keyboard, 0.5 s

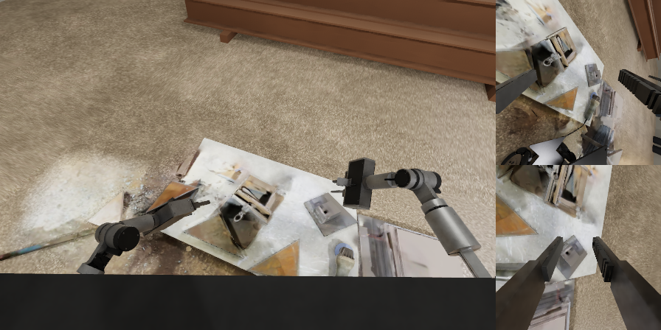R 327 784 465, -25 87 44, 23 -39 89, 34. L -182 759 364, 52 67 53, 74 -66 11, 92. Base. Camera 1272, -1 81 59, 100 1 0

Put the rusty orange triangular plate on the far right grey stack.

R> a26 f32 s11 k3 q25 l13 x22 L> d73 f6 s31 k6 q1 l16
